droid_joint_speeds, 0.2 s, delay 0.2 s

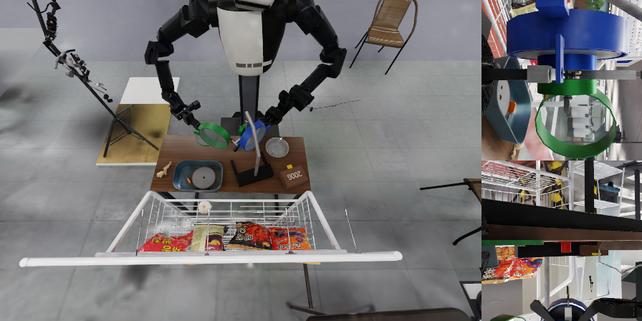R joints 18 -54 33 -71 68 -18 -66, 263 -286 19, 72 69 0, 0 0 100, 16. L joints -1 48 -49 -111 30 -17 2, 391 22 169, 68 -73 -5, -73 -68 0, 11. Camera 955 -73 953, -46 1 -89, 3 100 0

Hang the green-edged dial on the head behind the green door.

[0.12, 0.02, -0.05, -0.12, -0.09, 0.14, 0.07, 0.81, 0.00, 0.00, 0.00, 0.00, 0.00, 0.00, 0.00, 1.00]
